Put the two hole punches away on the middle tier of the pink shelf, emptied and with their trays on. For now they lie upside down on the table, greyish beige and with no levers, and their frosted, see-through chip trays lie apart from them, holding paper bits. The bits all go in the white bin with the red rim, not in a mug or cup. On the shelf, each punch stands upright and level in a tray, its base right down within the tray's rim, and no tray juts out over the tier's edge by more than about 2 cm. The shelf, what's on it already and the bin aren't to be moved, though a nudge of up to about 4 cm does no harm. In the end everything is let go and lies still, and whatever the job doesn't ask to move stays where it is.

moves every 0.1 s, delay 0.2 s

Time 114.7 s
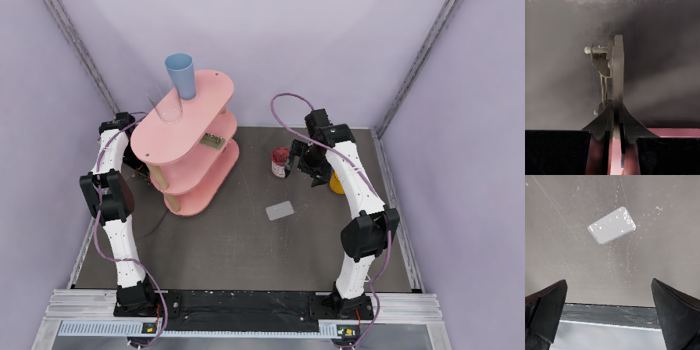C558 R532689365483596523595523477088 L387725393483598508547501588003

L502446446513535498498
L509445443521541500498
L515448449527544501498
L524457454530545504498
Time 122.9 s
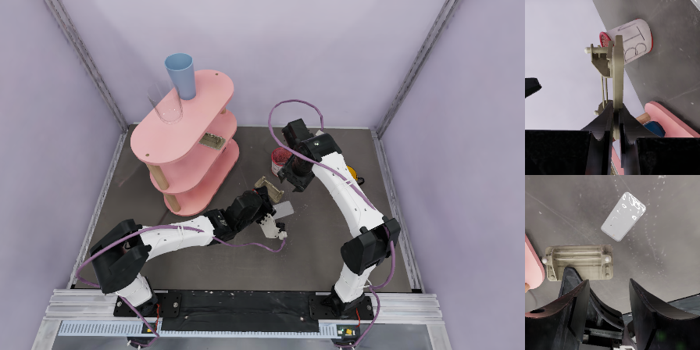C558 R523686358499595531579519442041 L506699360560548564457587476003

L509483502504501494498
L508485502504501494498
L508485502504501494498
R498508501499500502500 L508485502504501494498
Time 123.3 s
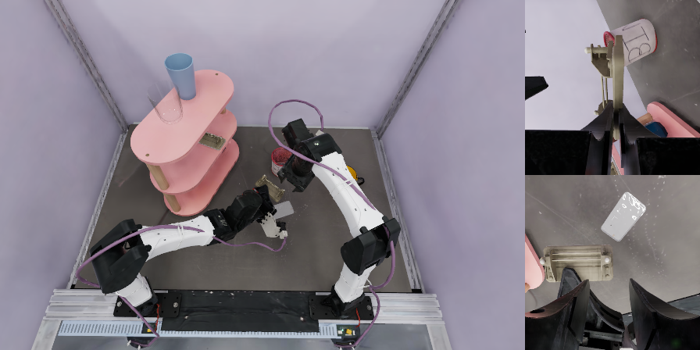C558 R523686358499595531579519442041 L506698361561547564458588477003

R496514502499500503500 L508485502504501494498
R495515501499500503500 L508485502504501494498
R495519498497500503500 L507487502503501495498
R495517496497500503500 L506489502502501496498
R494516496498500504500 L505490501502501496498
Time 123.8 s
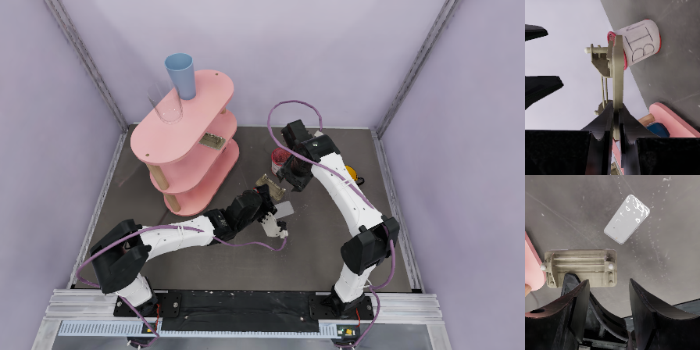C558 R522688360499595532579521443041 L507697361562545565459588478003

R495516494497500503500 L506490501502501496498
R494513494498500503500 L506490501502501496498
R494510493498500503500 L506490501502501496498
R494510492499500503500 L505490501502501496498
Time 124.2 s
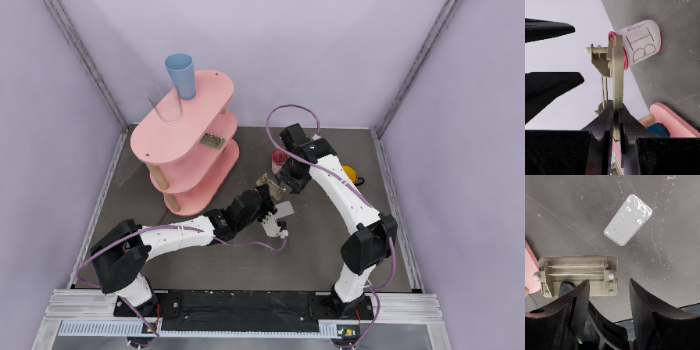C558 R521692360498595531579521442041 L507697361562545565459589478003

R495510491498500503500 L505490501502501496498
R497508492498500503500 L505490501502501496498
R497505493 L505491501502501497498
R498504493 L505491501502501497498
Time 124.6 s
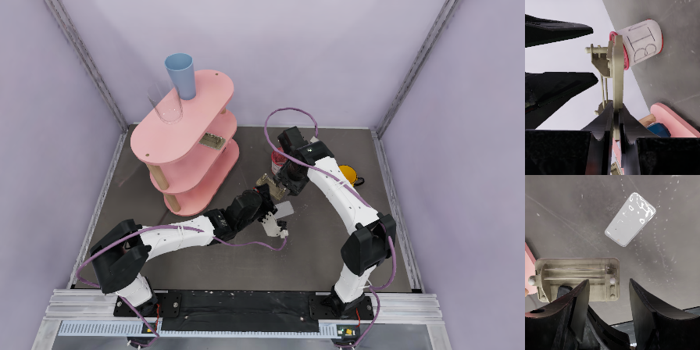C558 R520695360497595531579521442041 L507696361562544565460589478003

R499504492 L505492501502501497498
R499504491 L505492501502501497498
R500504491 L505492501502501497498
R500502492 L504493501501500497498
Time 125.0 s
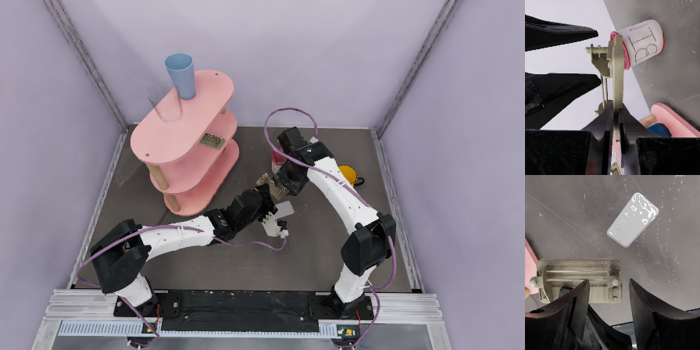C558 R519695360496595531579522442041 L507696361562544565460589479003

R500501494 L504493501
R500502495 L504493500
R500502495 L503494500
R500502495 L502496500
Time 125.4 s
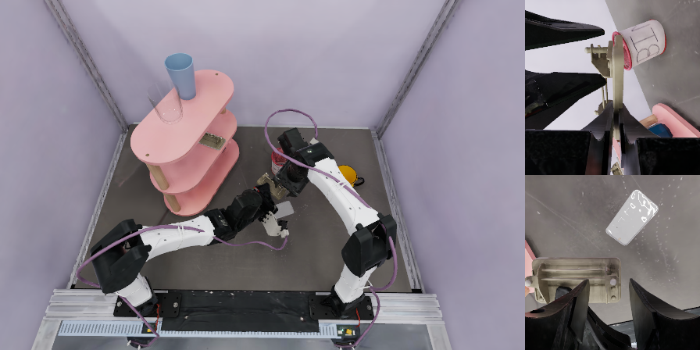C558 R519695359495595531578522442041 L507695361563543565460589479003

R500502495 L502496501
R500502495 L502496501
R500501495 L502496501
R500501497 L502496501
L502495501
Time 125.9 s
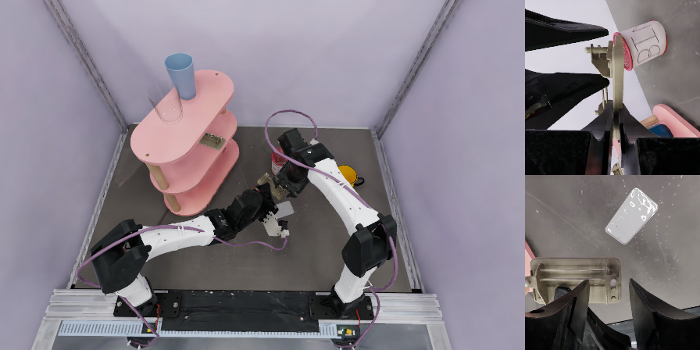C558 R519696359495595530578522442041 L508695361563543565460589479003

L502496501
L501496500
hold
hold
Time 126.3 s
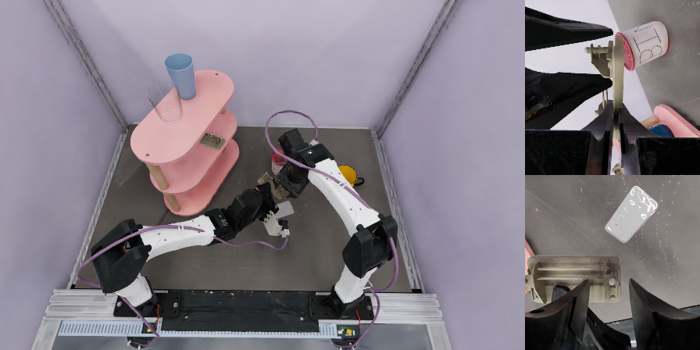C558 R519696358494595530578523442041 L508695361563542565461590480003

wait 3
R500500498
R499501497
R498501496
R498501496
R498502497
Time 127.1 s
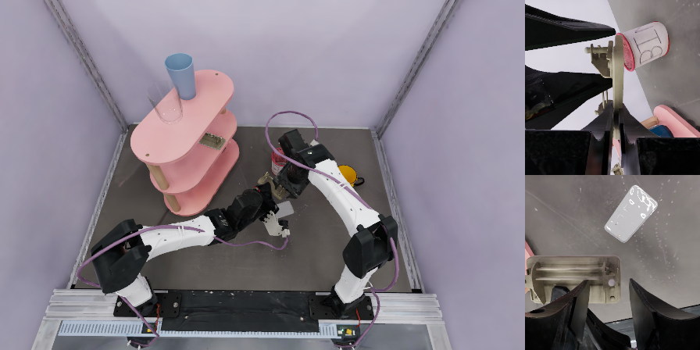C558 R519696358494595530578523442041 L508695361563542565462590479003

R499502498
R499502498
R499502498
R499502498
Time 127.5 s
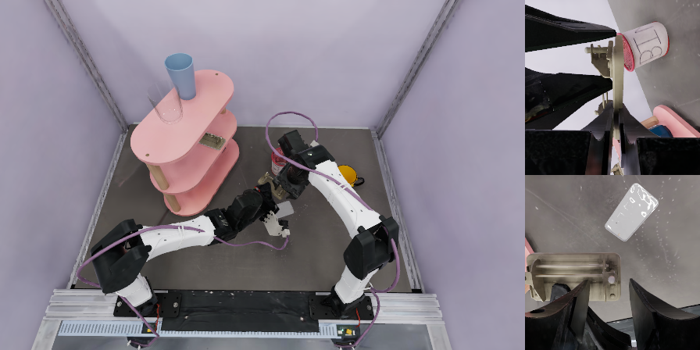C558 R519696357494595530578523442041 L508695361563542565462590479003

R499502498
R499502498
R500502498
R500502499
R500502499
R500502499
R500502499
R500502499
R500502499
R500502499
R500502499
R500502499
R500502499
R500502499
R501502499
R500502499
R500502499
R501502499
R500502499
R500502499
R500502499499500499460
R500502499499500499460
R501502499499500499474
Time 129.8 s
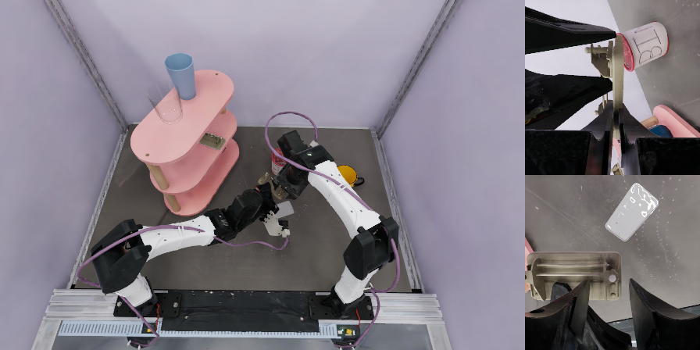C558 R519696357494595531578523442033 L508695361563542565462590479003

R500502500499500500489
R500502500499500500489
R500502500499500500489
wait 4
L501499500500501499540
L501499500500500499540
L500501500500500500540
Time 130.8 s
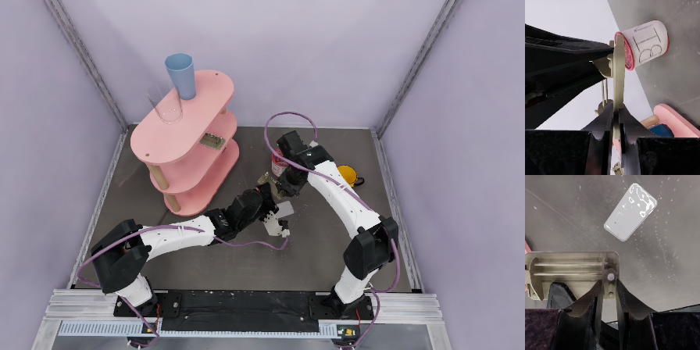C558 R519696357495595530578522442013 L508694361563542566461590480006

R499499502 L497512498497501505516
R499498502 L496514498497501506512
R499498502 L496515497497501507505
R498498502 L497515497497501507500
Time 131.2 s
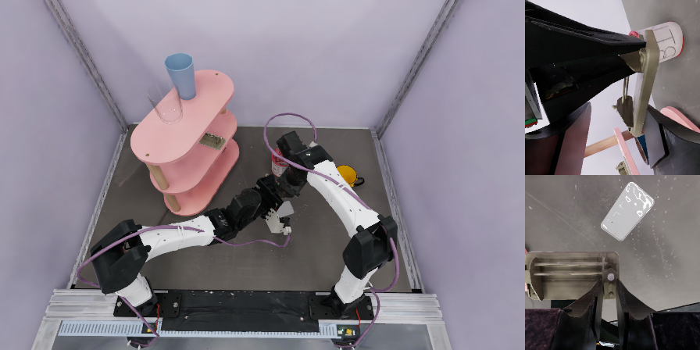C558 R519697356496596529579521442013 L509691362565536567467593482052

R498498502 L497515497497501507500
R498498502 L496515497497501507500
R503501507 L492512492497501507500
R507504512 L487509487497501507500
R514508513503495499490 L480506480497501507500
R521513514506490496490 L474506473497501508500
R527518507509481490490 L467504463496502508500
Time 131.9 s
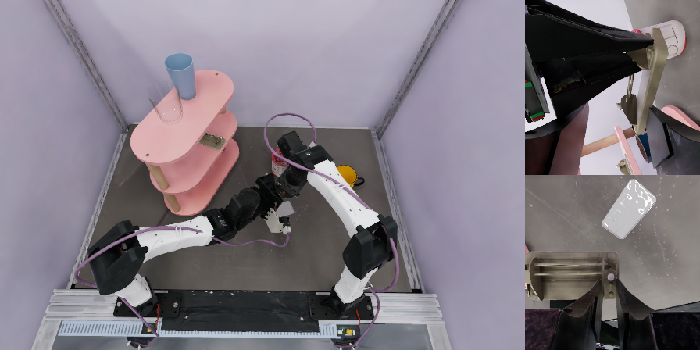C558 R519697357494596528579522442013 L508688361565535567469593482055

R529516501513473487490 L461504458494501509500
R531508499520464485490 L467532466480500503500
R533500501525457484490 L477559478467499498500
R536499504528454483490 L492585492456500492500
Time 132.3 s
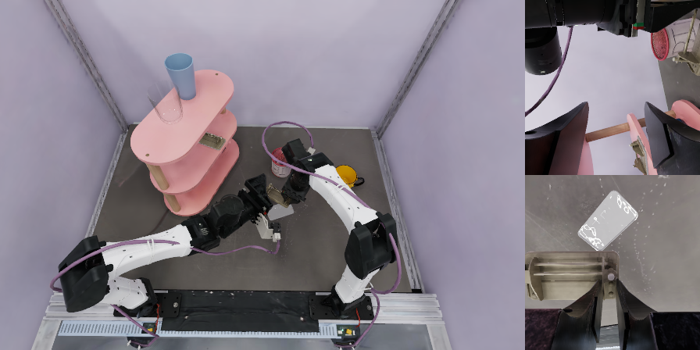C558 R525708354497597525589514456013 L501675352570525567478597487056

R536502507529452481490 L500599498450502489500
R534505509528454481490 L504599501447502486500
R531504511527456481490 L509593499447503482500
R521503519524466486490 L512585496448503478522
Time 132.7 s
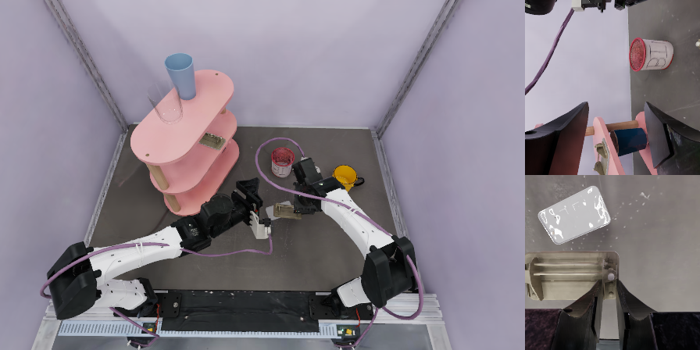C558 R535714347495592539600506500013 L499681351576528559498592460056

R513504526521475490490 L512581495448503476522
R503503530516485495490 L512578494448503474516
R499503530513491498490 L512575494448503474500
R498498526511495500490 L511569493452503475500
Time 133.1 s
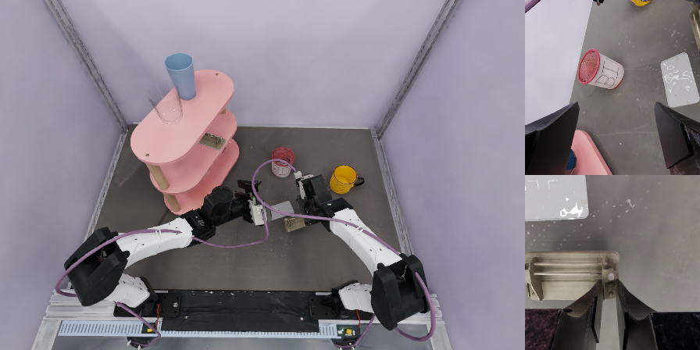C558 R542720346492587548594491532013 L503696355584527547520565427077

R499496521509498500490 L509564493455503477500
R501493516508499500490 L507557491463503482500
R501491514507500500490 L505554491469503488500
R502492513506500500490 L503551491477503495500
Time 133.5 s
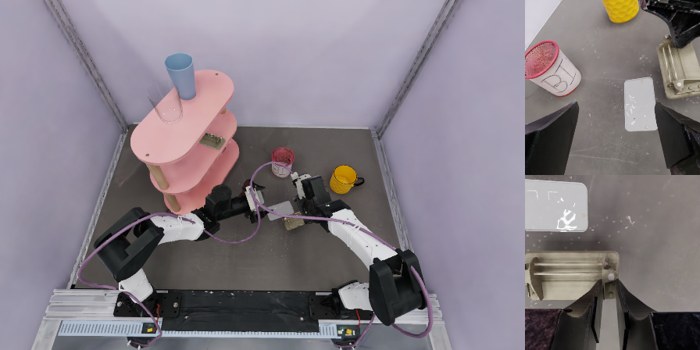C558 R541722349490585552592488537013 L508709357592515537534520408077

R502493512506500500490 L501550492483503501500
R502493512506500500490 L497546493487502505500
R502493512506501500490 L494541494489501507500
R502493512506501500490 L493537495490501508500
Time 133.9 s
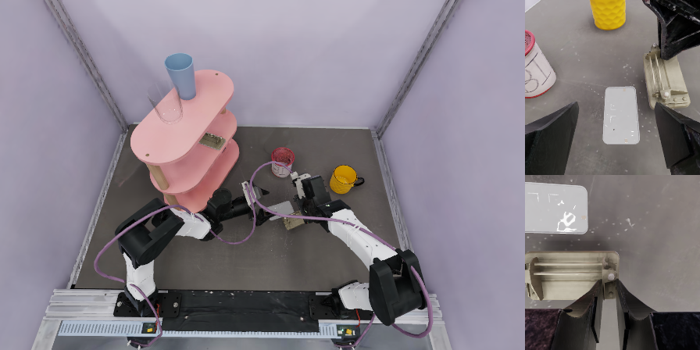C558 R541722350490585552592488537013 L511714356594509533533506406077

R502493512506501500490 L492538495490500509500
R502493512506501501490 L492541495490500510500
R501493512506501501490 L492541495490500510500
R501494510505500501490 L492542495490500511500
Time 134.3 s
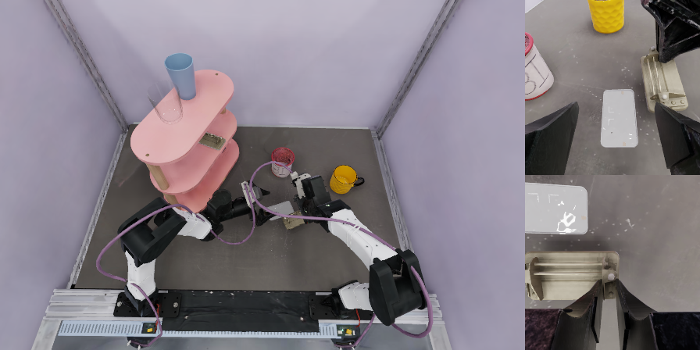C558 R541722350490585552592488537013 L512713356594507533533505406077

R502494508504500500490 L491542495490500511500
R502495507504500500490 L491543495490500511500
R502495507504501500490 L491543495490500511500
R502495507504501500490 L491543495490500511500
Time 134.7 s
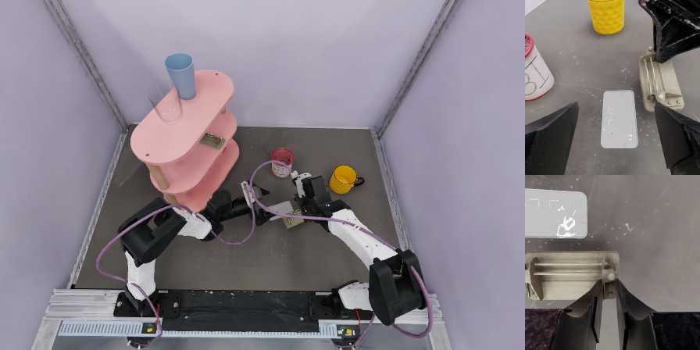C558 R541722351490584554592487537013 L512713356594506533533505406077

R502495507504501500490 L491543495490500511500
R502495507504500500490 L491543495490500511500
R502495507504500500490 L492541495490500511500
R502495507503500500490 L492536495491500510500
R502495506 L493528495493501508500
R502496505 L493521495494501506500
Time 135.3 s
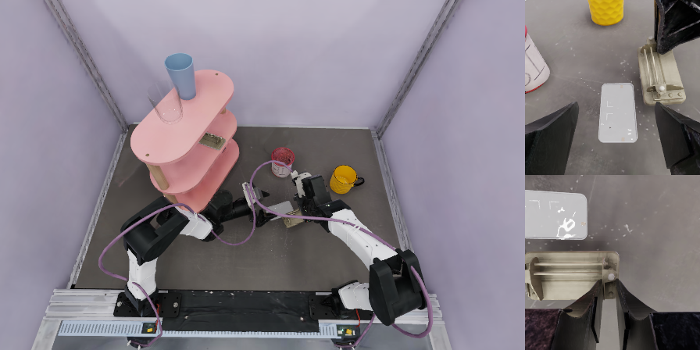C558 R541721351490583554592487537013 L512717356594510533533503406077

R502495505 L494520495495501506500
R501495505 L494519495495500506500
R501496505 L495519495495500506500
R501495505 L494519495495500506500
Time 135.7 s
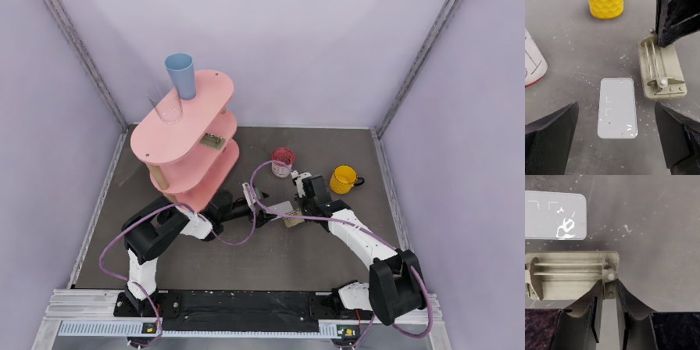C558 R541721351490583554592487537013 L511718356594511533533502405077

R501495505 L494519495495500506500
R501496505 L495519495495500506500
R501495505 L495520495495500506500
R501495505 L495519495495500506500
R501495505 L495519495495500506500
R501495505 L494519495495500506500
R501495505 L494519495495500506500
R501496505 L495519495495500506500
R501496505 L495519495495500506500
R501496504 L495519495495500506500
R500496503 L495519495495500506500
R500496503 L494519495495500506500
R500496503 L495518495495500506500
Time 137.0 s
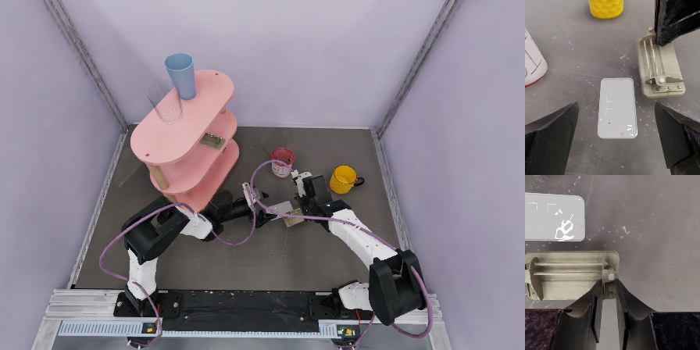C558 R542721352490583555592487537013 L511718356594512533533502405077

R500497503 L496515496496500504500
R500497503 L497511497498500503500
R500497503 L497509498498500503500
R500497503 L497508498
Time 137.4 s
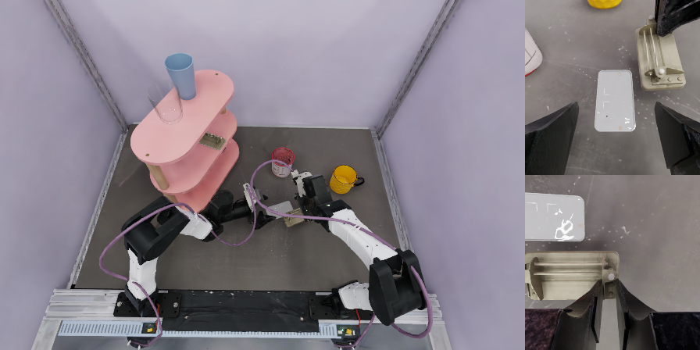C558 R542721352490583555592487537013 L510721355593515532533500405077

R500497503 L497507498
R500497502 L498506498
R500497502 L498506498
R500497502 L498505499
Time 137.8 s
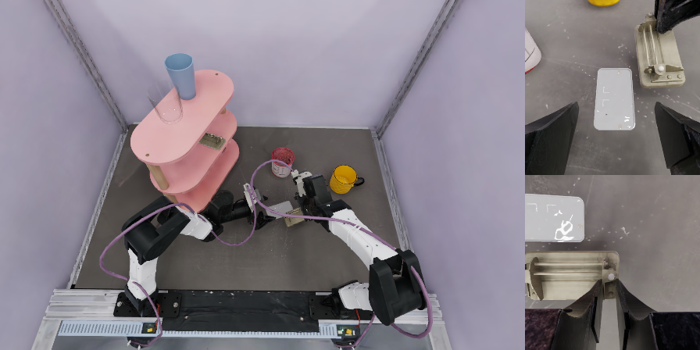C558 R542721352490583555592487537013 L510722355593516532532500405077

R500497502 L498505499
R500497502 L498505499
R499497501 L498505499
R499497501 L498505499
R499497501 L498504499
R499497501 L498503499
R499497501 L499502499
R499497501 L501509502
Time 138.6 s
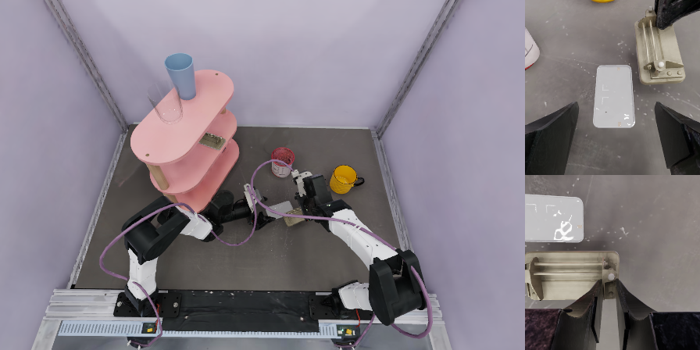C558 R542721352490583556592486537013 L510723355593518532532500405077

R499497501 L503516504
R499498501 L504515504
R499498501 L506512506
R500498501 L509501508504499496500
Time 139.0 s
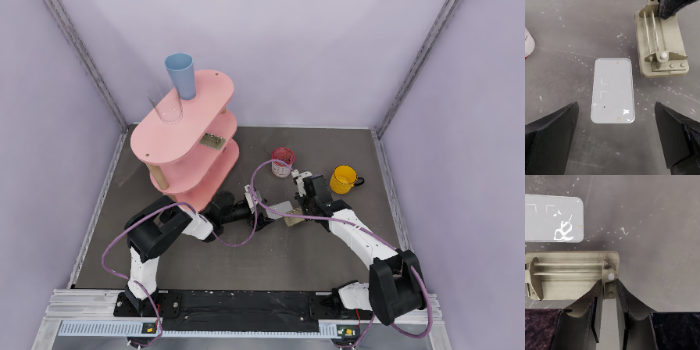C558 R542721352490583556592486537013 L510728354593521531532498405077

R500498501 L510496510506499495500
R499497501 L511494510506499495500
R499498501 L512492510505500495500
R499498501 L512494509504500496500
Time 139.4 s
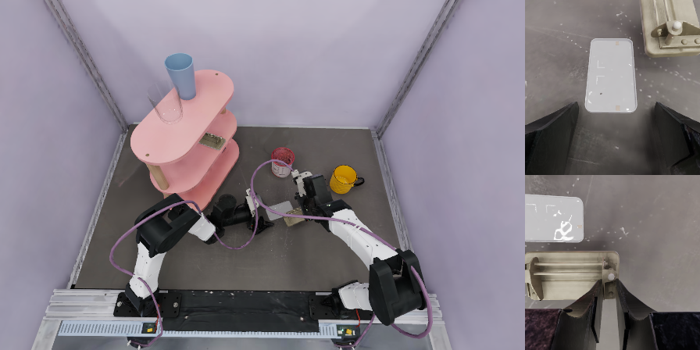C558 R542721352490583556592486537013 L509734354592523531532497405077

R500498501 L511495507504500496500
R500498501 L510497506503499497500
R500498501 L509499505502499498500
R499498501 L508500505
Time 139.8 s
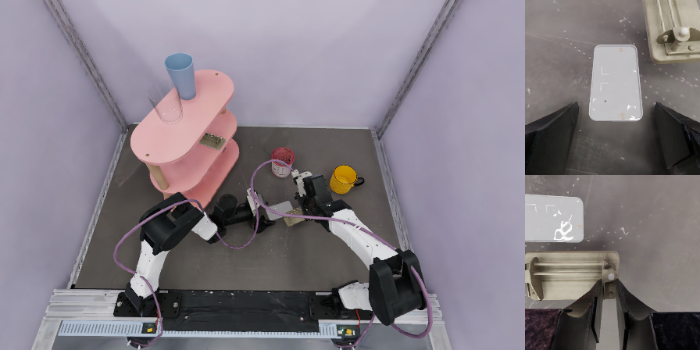C558 R542721352490583556592486537013 L511734356593520531532499405077

R499498501 L507500504
R499498501 L506500503
R500498501 L506500503
R500498501 L506500503
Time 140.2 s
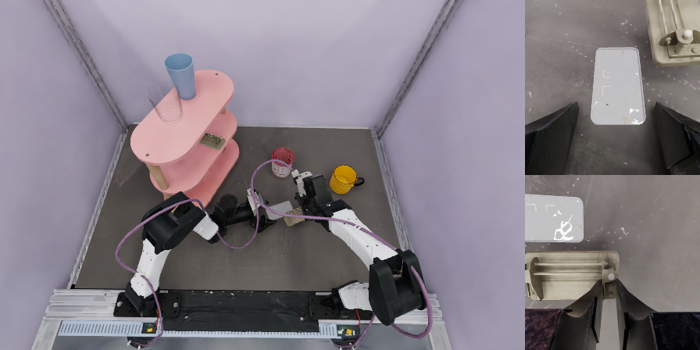C558 R542721352490583556592486537013 L512734357593519532532499405077

R500498501 L506500503
R499498501 L505500502
R499498501 L505500502
R500498501 L505500501
R500498501 L504500501
R500498501 L504500501
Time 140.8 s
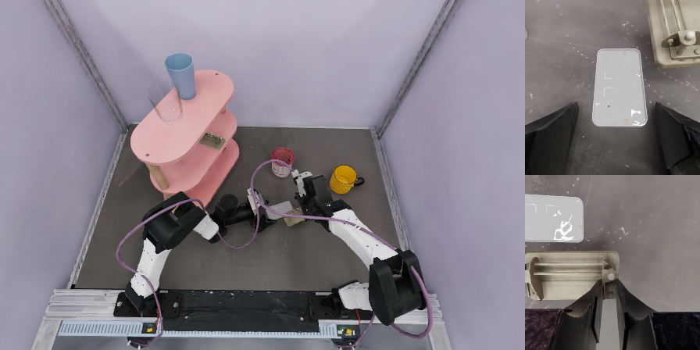C558 R542721352490583556592486537013 L512734357593519532533500405077

R499498501 L504500501
R500498501 L504500501
R500498501 L504500501
R500498501 L504500500
R500498501 L503500499
R500498501 L502500499
R500498501
R500498501
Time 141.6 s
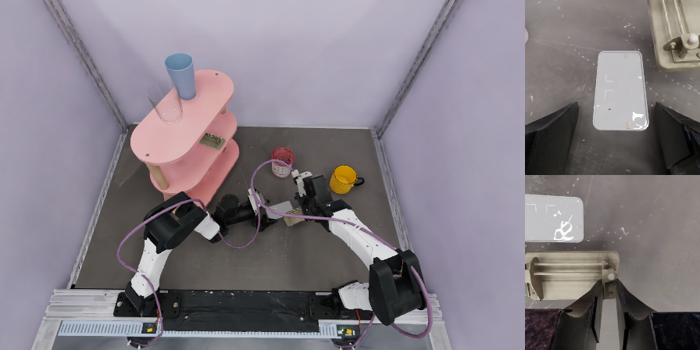C558 R542721352490583556592486537013 L513734358593518533533500406077

R500498501
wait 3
L501500499500501500463
L501500499500501500463
L500500499500500500473
L499500499500500500486
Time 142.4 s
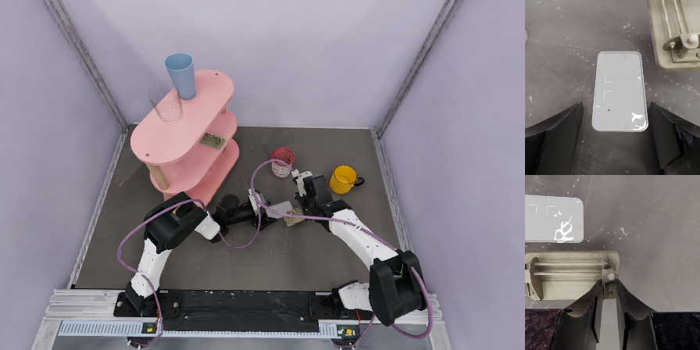C558 R542721352490582556592486537013 L513734358593518533533500406061

L500500499500500500486
L499501499500500500486
R496501515504500500490 L500500499
R493502530507499500490
R491503539510498500490
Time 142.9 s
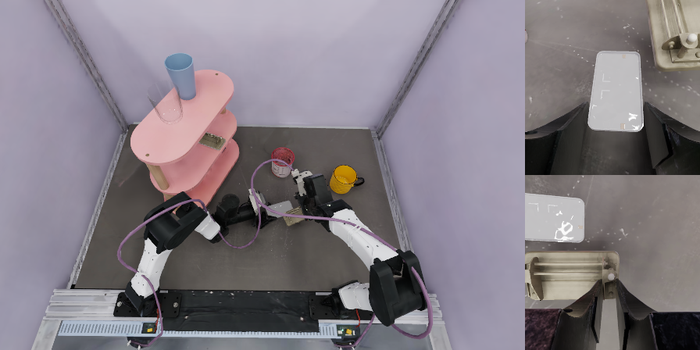C558 R542720353490582556592486537013 L513734358593518533533500406054

R490510545512497501490
R491515546514497503490
R494513539513498503490
R495519529512498504490
